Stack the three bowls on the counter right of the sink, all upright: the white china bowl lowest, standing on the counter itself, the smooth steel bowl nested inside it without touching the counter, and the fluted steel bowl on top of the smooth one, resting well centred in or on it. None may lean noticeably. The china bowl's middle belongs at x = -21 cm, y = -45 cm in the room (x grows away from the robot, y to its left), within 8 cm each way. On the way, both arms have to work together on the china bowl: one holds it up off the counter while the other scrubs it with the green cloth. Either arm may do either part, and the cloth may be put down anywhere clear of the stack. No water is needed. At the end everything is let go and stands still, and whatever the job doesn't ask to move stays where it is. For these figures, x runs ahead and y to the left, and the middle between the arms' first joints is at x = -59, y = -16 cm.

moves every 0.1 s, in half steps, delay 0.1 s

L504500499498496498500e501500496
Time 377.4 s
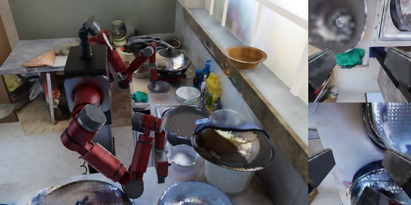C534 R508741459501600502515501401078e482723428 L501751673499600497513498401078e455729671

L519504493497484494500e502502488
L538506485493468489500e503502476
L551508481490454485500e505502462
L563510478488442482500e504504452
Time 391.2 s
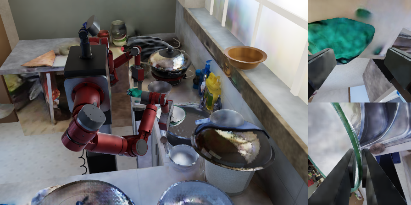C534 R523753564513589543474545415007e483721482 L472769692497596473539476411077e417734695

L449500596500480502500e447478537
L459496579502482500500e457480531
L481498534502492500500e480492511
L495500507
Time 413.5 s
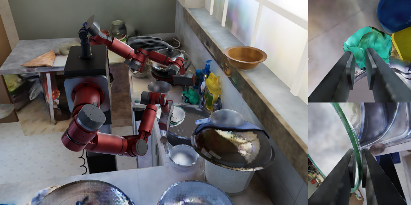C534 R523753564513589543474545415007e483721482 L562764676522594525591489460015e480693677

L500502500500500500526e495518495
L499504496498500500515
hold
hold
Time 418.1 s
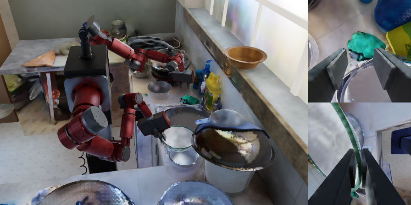C534 R516746523546589497412546509007e463733484 L560756674522594525591489460040e479693679

R491502475500520500494
R491502475502520500494
R491502481500516500494
R491502481500516500494
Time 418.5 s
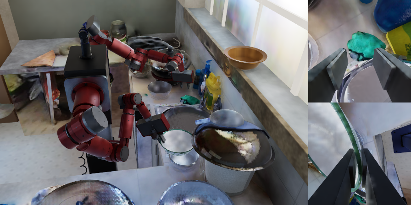C534 R514746518545589491414546522007e461733485 L560756674522594525591489460040e479693679

R489504476500520500494
R489504474500520500494
R492504483500514500494
R490506485500516500494
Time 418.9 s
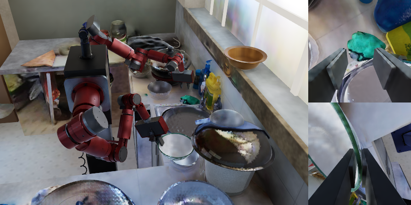C534 R512747513544589485418546534007e459734485 L560756674522594525591489460040e479693679

R487508478500522502494
R487510476500522502494
R494506487500512500494
R491508489500514500494
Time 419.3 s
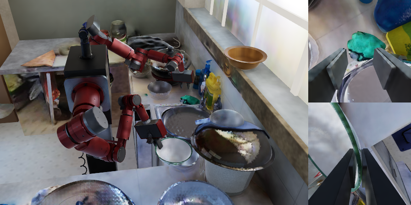C534 R510748509541589479423546545007e457735485 L560756674522594525591489460040e479693679

R486512482500522500494
R485516480500524500494
R487518480500524500494
R486518482500522502494
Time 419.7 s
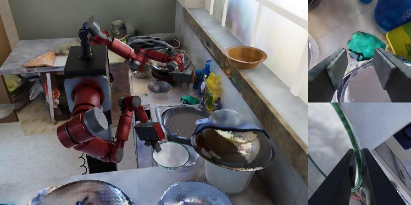C534 R507751505537589473432546557007e455735486 L560756674522594525591489460040e479693679

R486520484500524502494
R491512491500514500494
R491512491500512500494
R488518486500520500494
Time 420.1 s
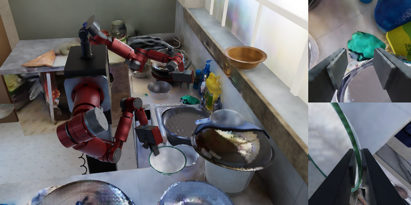C534 R505754502533589468441546566007e452736486 L560756674522594525591489460040e479693679

R486522484500522502494
R491514491500514502494
R491514491500514500494
R490518486500520500494
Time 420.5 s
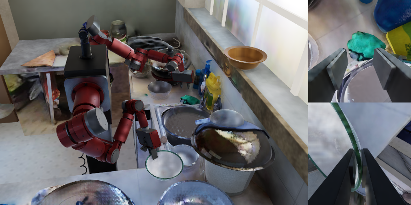C534 R503758500528589464450545574007e450737486 L560756674522594525591489460040e479693679

R488522484500520502494
R491514491500514500494
R494518497
R498526500
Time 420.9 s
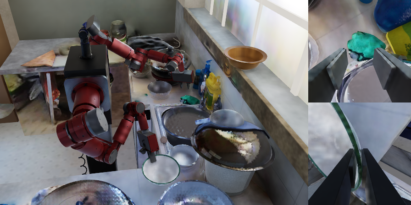C534 R501761498523589461459545579007e447737486 L560756674522594525591489460040e479693679

R499528496
R499528496
R498518498
R498518498
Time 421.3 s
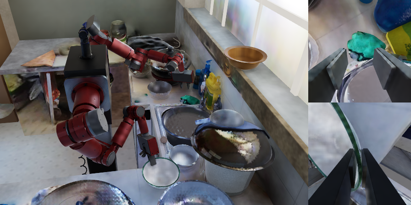C534 R501767498523589461460545580007e445738484 L560756674522594525591489460040e479693679

R500526498
R498518498
R498506498e510502489
R498504498e512502489
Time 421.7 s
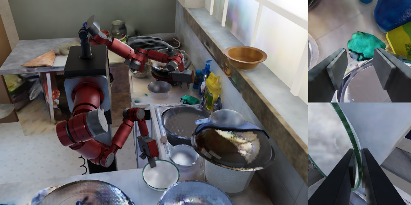C534 R501770498523589461460545580007e444739483 L560756674522594525591489460040e479693679

R503502496498500500529
R500500500498500500529
R500500500500500500516
hold
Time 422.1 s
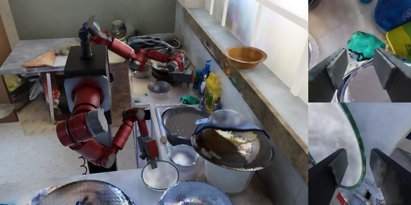C534 R501771497523589461460546579036e445739482 L560756674522594525591489460040e479693679

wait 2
R489456519500500500505
R477414539500500500505
R488444531
R500486512
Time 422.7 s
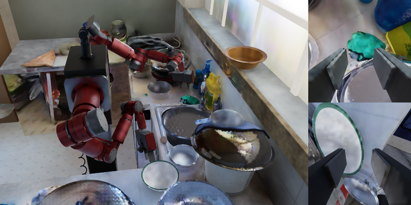C534 R498761501522589460460546579040e447736487 L560756674522594525591489460040e479693679

hold
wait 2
R515502510500492502500e510498499
R547508539503470506500e536492501
R582512568507448509500e563484498
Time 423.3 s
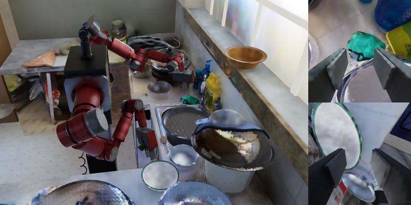C534 R501761505524590463453544577040e450735488 L560756674522594525591489460040e479693679

R598510580507438509500e579476499
R594504581507438511500e581468499
R576498567507450509500e569468499
R547494539505472505500e543478498
